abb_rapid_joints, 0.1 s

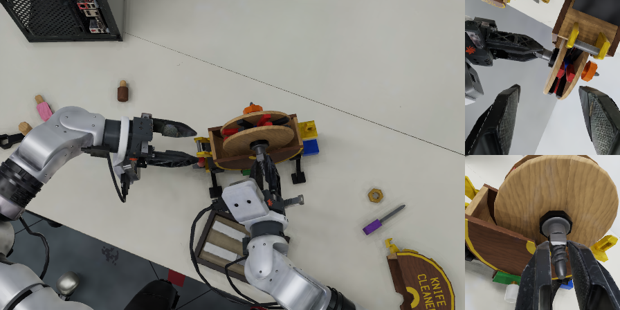R joints -53 -36 50 -33 51 51 -47, 344 6 154, 89 39 -23, 45 -75 49, 12. L joints -50 78 -37 5 99 -30 54, 321 119 182, 33 -90 -30, 83 43 -36, 49. Camera 105 -38 942, 28 11 -95, 37 -93 0
T_ROB_R: MoveAbsJ [-52.7,-36.2,49.6,-32.5,50.9,51.1,-46.6], vmax, fine, tool0;
T_ROB_R: g_MoveTo 12.0;
T_ROB_L: MoveAbsJ [-50.0,78.0,-37.0,5.3,99.2,-29.6,54.1], vmax, fine, tool0;
T_ROB_L: g_MoveTo 48.5;

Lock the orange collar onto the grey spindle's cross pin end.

T_ROB_R: MoveAbsJ [-52.2,-36.5,50.1,-32.2,49.8,49.9,-45.7], vmax, fine, tool0;
T_ROB_R: g_MoveTo 0.0;
T_ROB_L: g_MoveTo 49.5;
